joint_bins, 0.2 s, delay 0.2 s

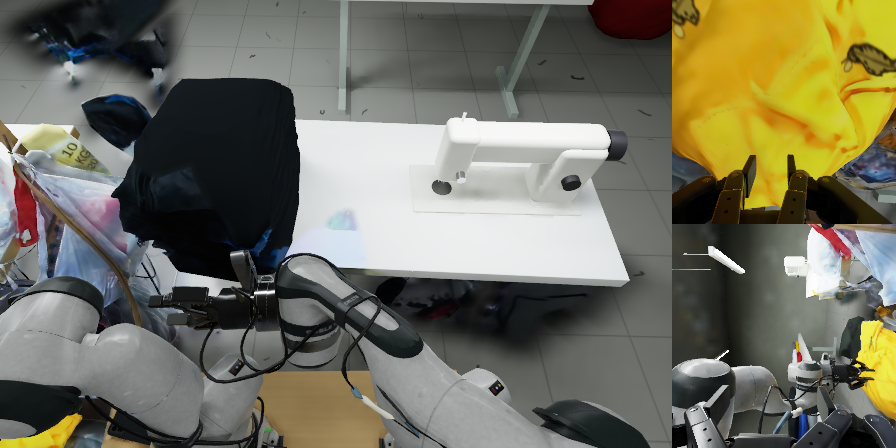R joints 37 -34 26 -150 133 130 -39, 154 317 1004, -7 100 0, 0 0 -100, 89. L joints 59 19 36 -124 -17 138 12, -48 790 630, 0 0 -100, 100 7 0, 35. Camera -107 -7 1707, 55 1 -84, 2 -100 1

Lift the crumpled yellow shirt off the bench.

128 128 128 128 128 128 128 255 128 129 127 128 127 129 129 100
